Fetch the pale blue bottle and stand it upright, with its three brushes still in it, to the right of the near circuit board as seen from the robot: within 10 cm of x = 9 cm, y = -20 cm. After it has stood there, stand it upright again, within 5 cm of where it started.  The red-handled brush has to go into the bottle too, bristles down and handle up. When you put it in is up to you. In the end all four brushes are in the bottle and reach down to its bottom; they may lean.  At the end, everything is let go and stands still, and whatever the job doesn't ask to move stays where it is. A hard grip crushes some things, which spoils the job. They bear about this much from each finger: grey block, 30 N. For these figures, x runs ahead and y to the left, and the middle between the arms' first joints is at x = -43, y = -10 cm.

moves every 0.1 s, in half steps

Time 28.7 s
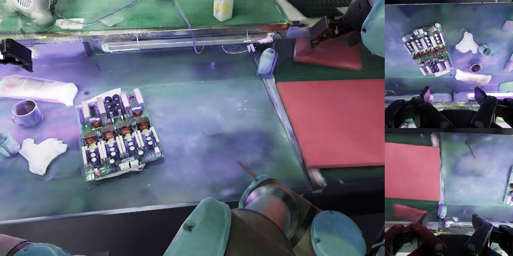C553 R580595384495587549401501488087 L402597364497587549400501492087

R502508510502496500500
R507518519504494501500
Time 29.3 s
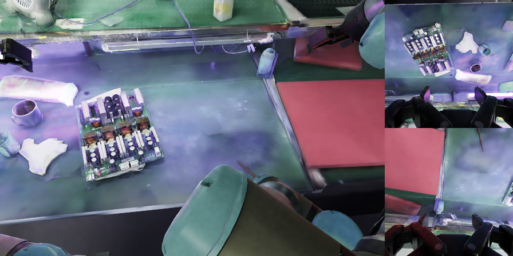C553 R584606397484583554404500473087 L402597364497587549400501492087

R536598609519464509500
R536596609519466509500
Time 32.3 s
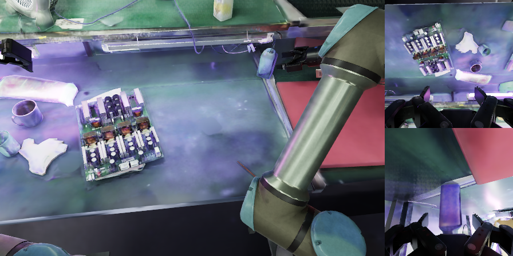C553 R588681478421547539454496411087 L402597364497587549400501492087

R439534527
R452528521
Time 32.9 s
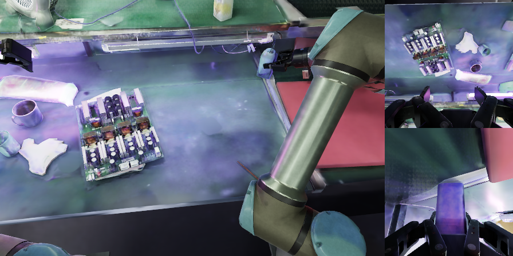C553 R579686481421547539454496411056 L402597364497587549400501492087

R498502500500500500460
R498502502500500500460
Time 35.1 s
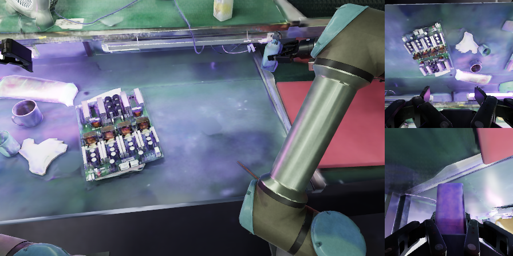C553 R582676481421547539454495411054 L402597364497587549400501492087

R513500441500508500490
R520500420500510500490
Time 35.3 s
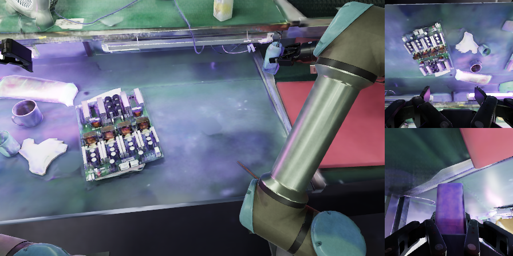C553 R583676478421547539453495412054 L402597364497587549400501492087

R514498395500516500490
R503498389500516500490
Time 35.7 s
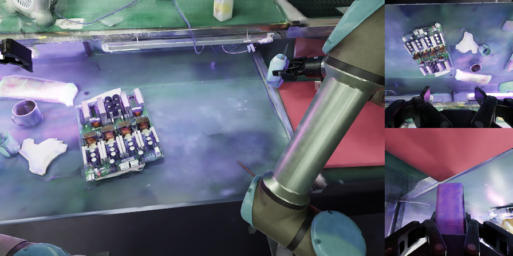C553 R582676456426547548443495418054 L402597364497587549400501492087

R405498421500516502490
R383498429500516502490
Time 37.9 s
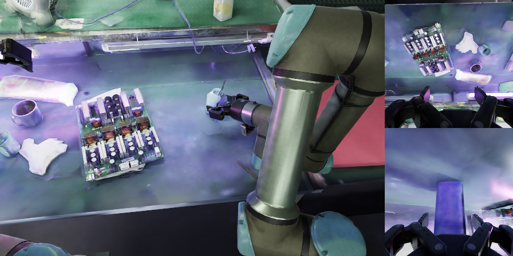C553 R521686422444547568421495438087 L402597364497587549400501492087

hold
hold
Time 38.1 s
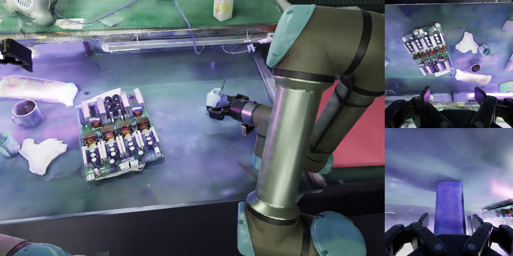C553 R521686422444547568421495438087 L402597364497587549400501492087

hold
R505496493
R512490488
R525478467
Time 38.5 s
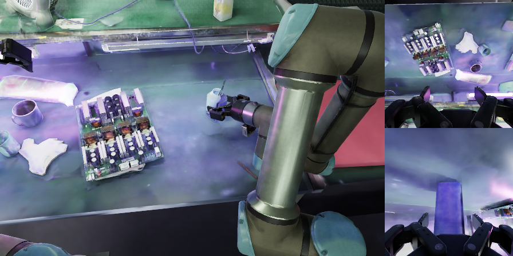C553 R523685421444547568421495438087 L402597364497587549400501492087

R531472454498500498500
R530472426491498493460
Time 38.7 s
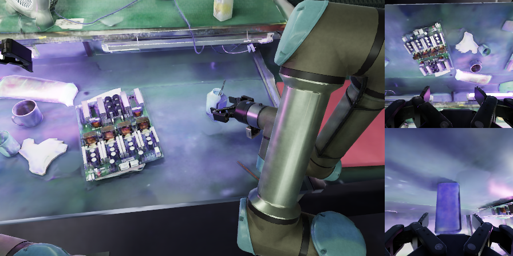C553 R525682416444548568421495438087 L402597364497587549400501492087

R520478408486496486460
R501490387475492476460
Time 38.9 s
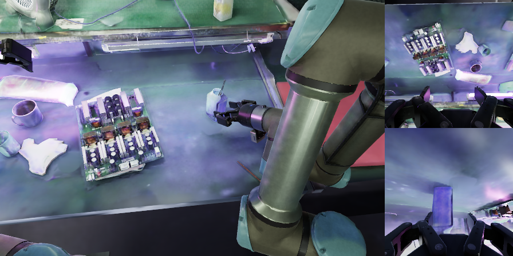C553 R527681407445554564422495437063 L402597364497587549400501492087

R488502381468492469471
R487510385461490462486
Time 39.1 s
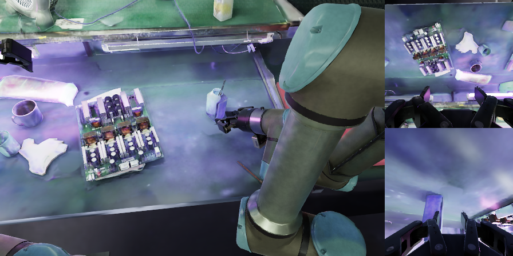C553 R526681396450566556424496436045 L402597364497587549400501492087

R498512392460492459495
R525512405454492455500
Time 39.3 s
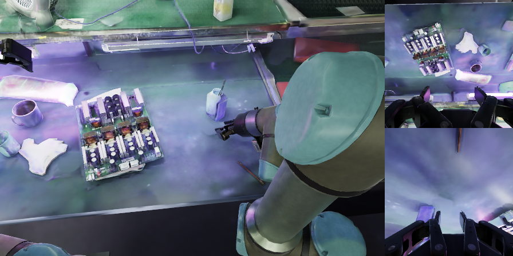C553 R525682389456576548425497434041 L402597364497587549400501492087

R542510413449494450500
R559512422445496447500
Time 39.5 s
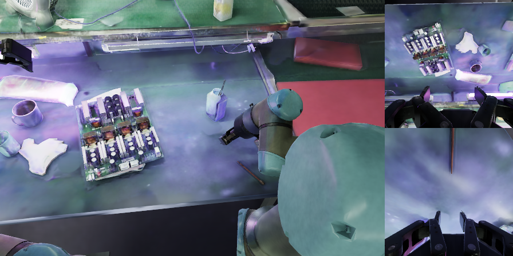C553 R530683379471591530426499433042 L402597364497587549400501492087

R560514424445498447500
R552518437456498457500
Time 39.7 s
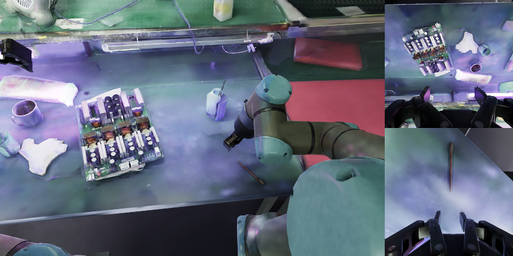C553 R535685372486598514426499433042 L402597364497587549400501492087

R542520450463498464500
R525522469479498479500
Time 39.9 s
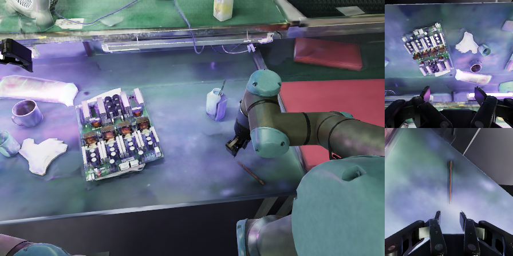C553 R538686369494600506427500432042 L402597364497587549400501492087

R515520484488500486500
R505512495
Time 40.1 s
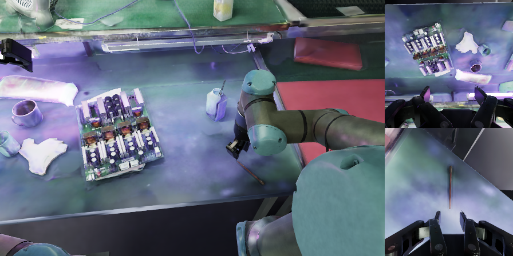C553 R540688367500600501427501432042 L402597364497587549400501492087

R503506496
hold
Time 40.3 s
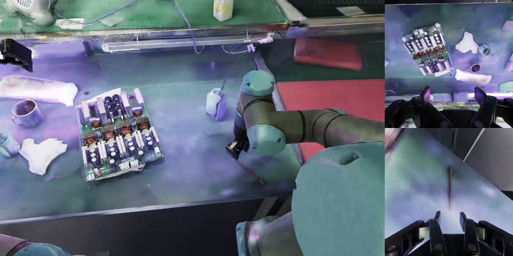C553 R540689367500600501427501432042 L402597364497587549400501492087

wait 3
R500506500
R500512500
R500526502
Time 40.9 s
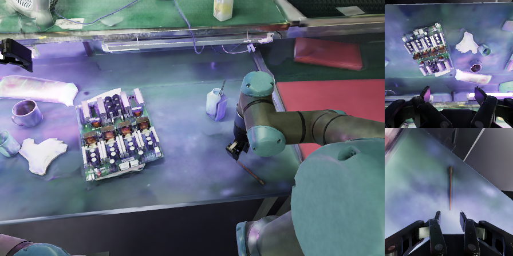C553 R540690367500600501427501432042 L402597364497587549400501492087

R500538500
R500546500
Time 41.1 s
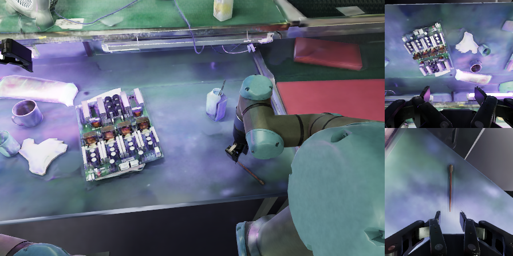C553 R540693367500600501427501432042 L402597364497587549400501492087

R502548498498502502500
R502538500
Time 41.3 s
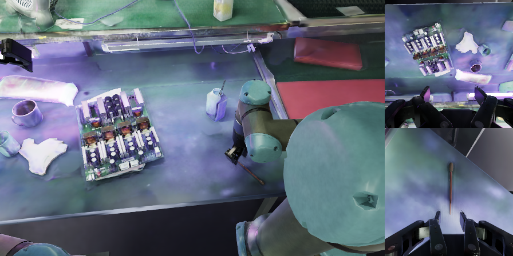C553 R540697367500600500426500432042 L402597364497587549400501492087

R500530500
R498516500
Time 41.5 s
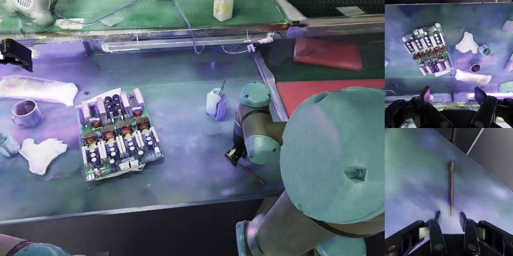C553 R540700367500600500426500433042 L402597364497587549400501492087

R498512500
R498504500500500500460
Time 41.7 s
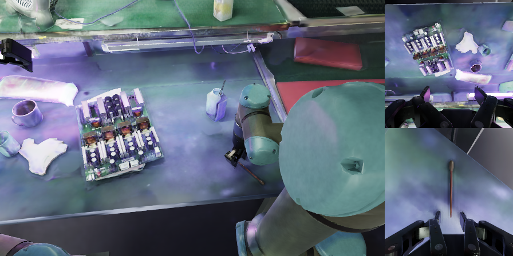C553 R540701367500600500426500433041 L402597364497587549400501492087

R498502500500500500460
R498500500500500500460
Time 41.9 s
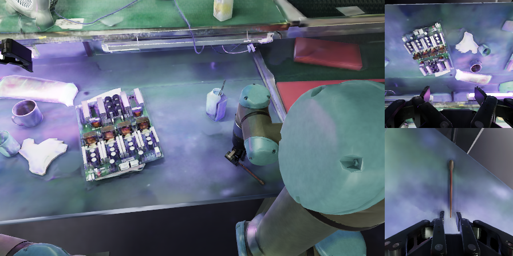C553 R540701367500600500426500433018 L402597364497587549400501492087

R498500500500500500474
R498500500500500500490
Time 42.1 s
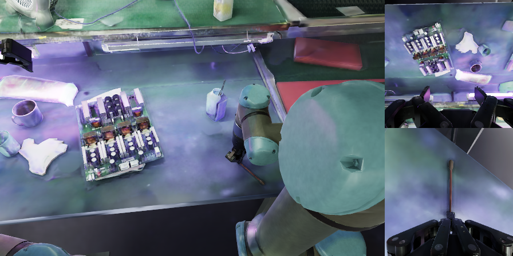C553 R540701367500600500426500433002 L402597364497587549400501492087

R498500500
R498500500
hold
R498494500
R498490502
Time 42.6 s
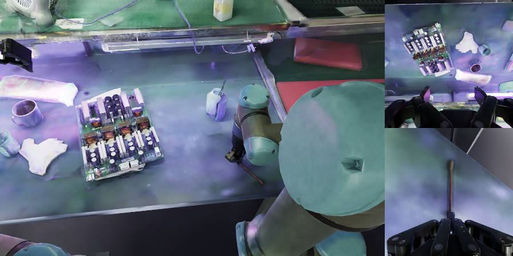C553 R540701366500600499426499433001 L402597364497587549400501492087

R498476502
R500466502
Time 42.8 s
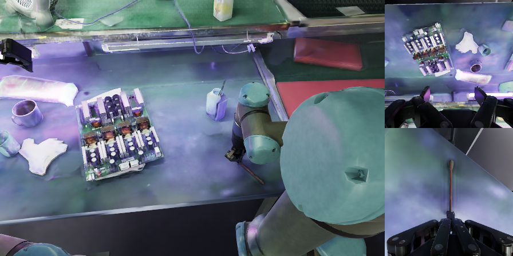C553 R540699367500600499426499433001 L402597364497587549400501492087

R500456500
R500456502
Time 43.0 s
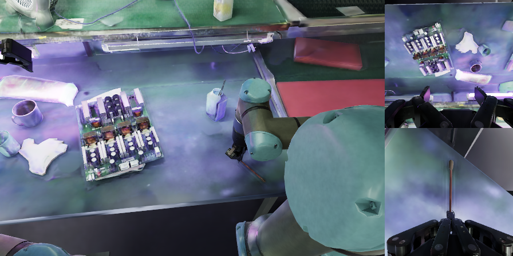C553 R540695366500600499426499433001 L402597364497587549400501492087

R500466502
R500478502
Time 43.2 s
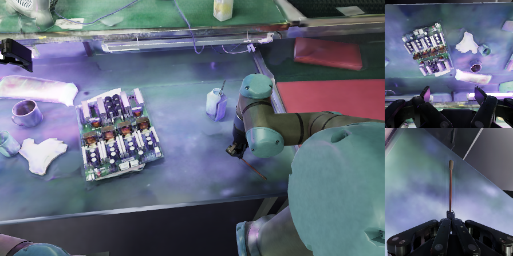C553 R540692367500600499426499433001 L402597364497587549400501492087

R500490500
R500494502
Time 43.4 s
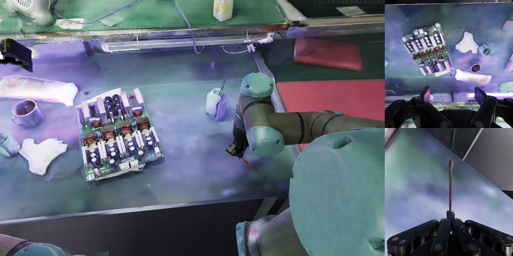C553 R540691367500600499426499433001 L402597364497587549400501492087

hold
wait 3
R493490509505500505498
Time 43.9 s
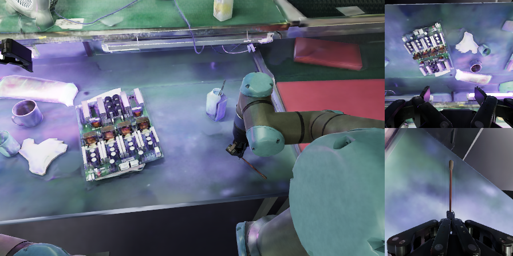C553 R540691367500600500426500433001 L402597364497587549400501492087

R487480516511500510498
R468452540525502522498
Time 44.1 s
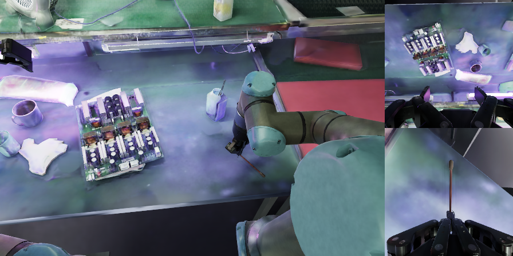C553 R538688369496600504426500433001 L402597364497587549400501492087

R458434552534502529498
R438408573546504541498
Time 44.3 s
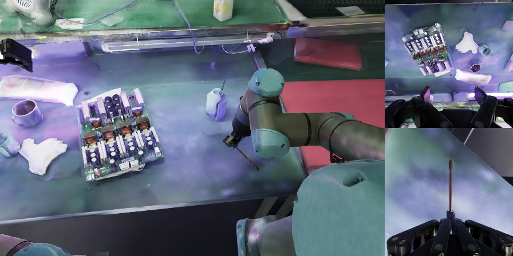C553 R533682374486598516425500433001 L402597364497587549400501492087

R433396583552504546498
R437386592557504551498
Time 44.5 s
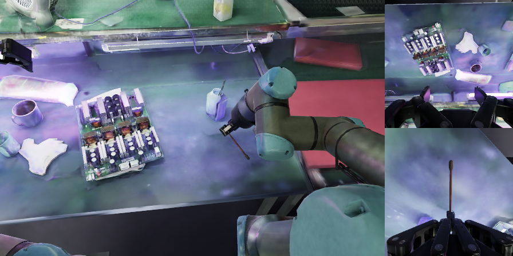C553 R527672382472590532425500434001 L402597364497587549400501492087

R451384594559504550498
R475384597559504550498
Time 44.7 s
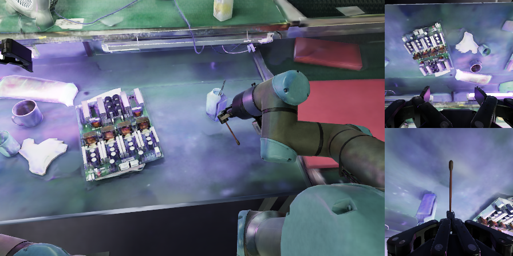C553 R523661391459577548424500435001 L402597364497587549400501492087

R491384600559504550498
R511388599555504549498
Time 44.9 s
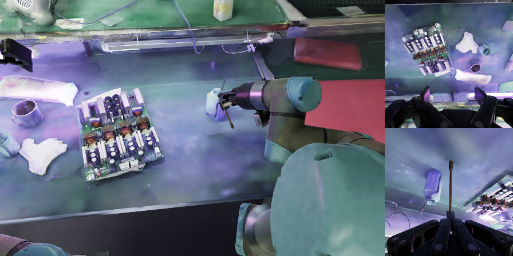C553 R523650400449560562423500436001 L402597364497587549400501492087

R518392596554504547498
R512414591547504540498
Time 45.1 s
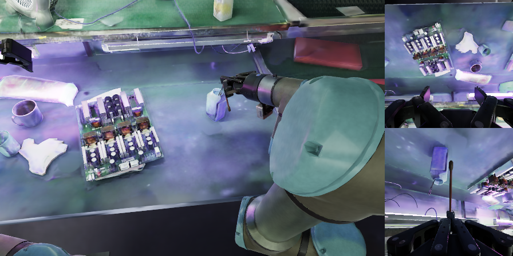C553 R524643407444545569423500437001 L402597364497587549400501492087

R503436587540504532498
R489472571525502520498
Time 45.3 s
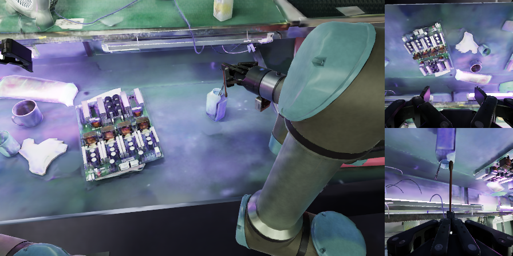C553 R524635416440526576421500438001 L402597364497587549400501492087

R483494558514500512498
R480510535505500505498
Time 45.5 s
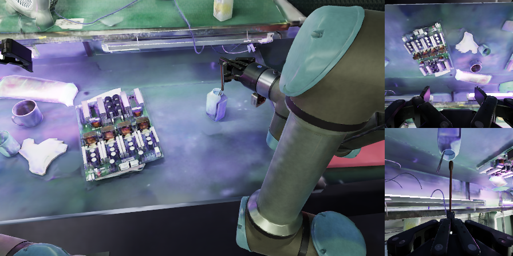C553 R522635421439522577422500438001 L402597364497587549400501492087

R486512524
R493508509
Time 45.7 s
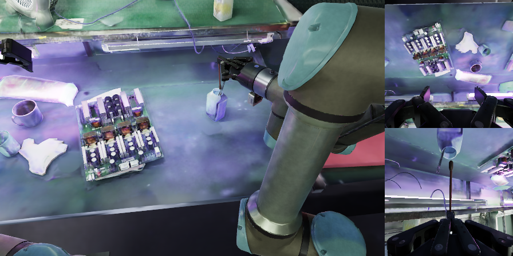C553 R521636423439521577421500438001 L402597364497587549400501492087

R497504504
hold
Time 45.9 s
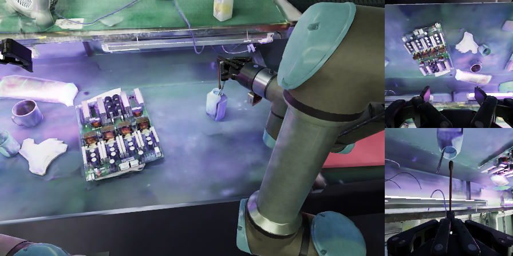C553 R521636423439521577421500438001 L402597364497587549400501492087

hold
R498504502
R495510505
R493520507
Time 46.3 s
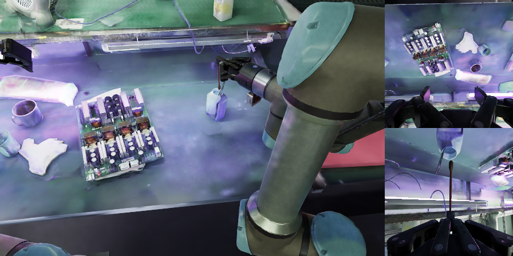C553 R521637423440521577421500438001 L402597364497587549400501492087

R495528507
R497538504
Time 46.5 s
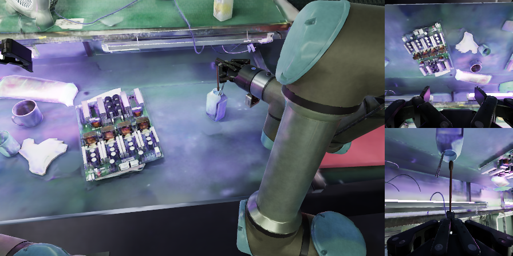C553 R520640424440521577421500438001 L402597364497587549400501492087

R500544500
R503554494
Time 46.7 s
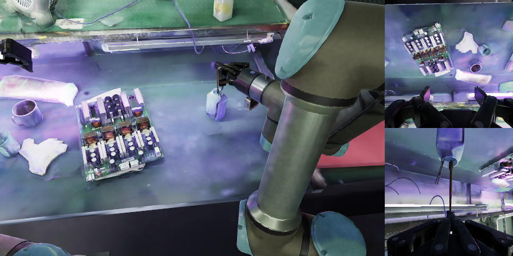C553 R520644424440521577421500438001 L402597364497587549400501492087

R505560493
R507566491
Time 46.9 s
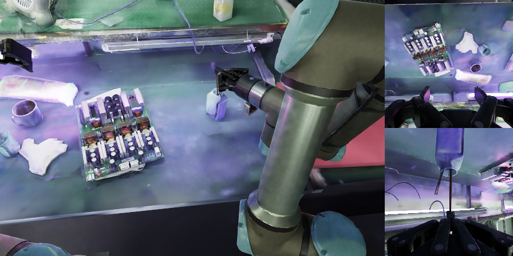C553 R520649424439521577421500438001 L402597364497587549400501492087

R507568491
R507568491
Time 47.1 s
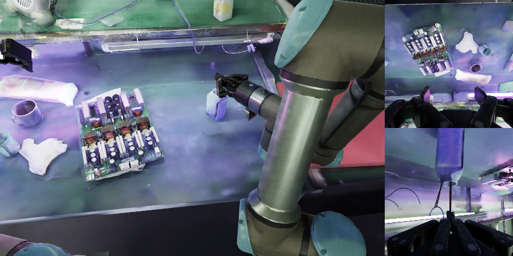C553 R521655423439521577421500438001 L402597364497587549400501492087

R507564493
R507554493
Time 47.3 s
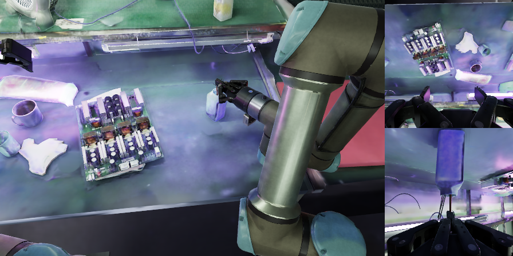C553 R522661422439521577421500438001 L402597364497587549400501492087

R507544495
R505528497
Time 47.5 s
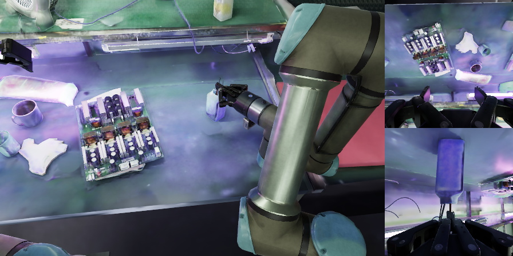C553 R522664422439521577421500438001 L402597364497587549400501492087

R502520498
R502508498
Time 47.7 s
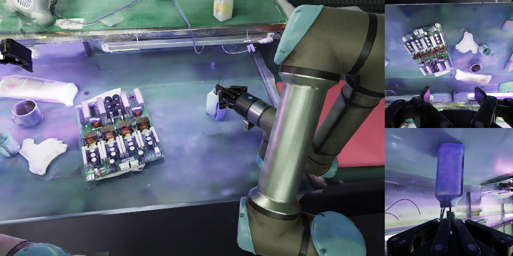C553 R522666421439521577421500438001 L402597364497587549400501492087

R502504500
hold
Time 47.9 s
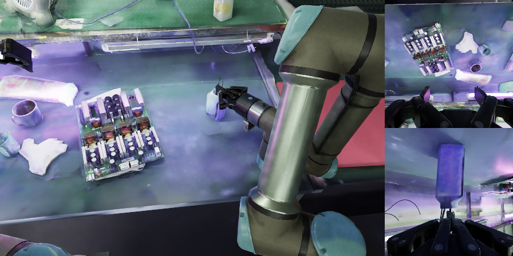C553 R522666421440521577421500438001 L402597364497587549400501492087

hold
hold
R500500498500500500514
